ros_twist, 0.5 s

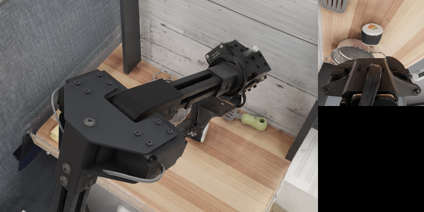R 329 23 64, -17 48 -86, -91 -41 -5, 51. Camera 0 -150 615, 47 32 -82, 56 -83 0

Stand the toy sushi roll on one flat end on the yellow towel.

twist: {linear: {x: 0.016, y: -0.025, z: -0.001}, angular: {x: 0.05, y: 0.05, z: -0.16}}
gripper: {position: 0.052}
